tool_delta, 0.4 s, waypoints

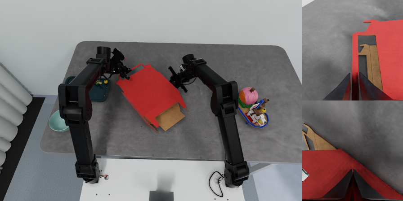R 86 842 628, -70 71 6, 58 62 -53, 0. L -125 747 660, 59 65 48, 63 0 -78, 9. Camera 872, -1 85 53, 100 1 0

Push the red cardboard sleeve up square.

R494501505499498499500 L501498500501500499491
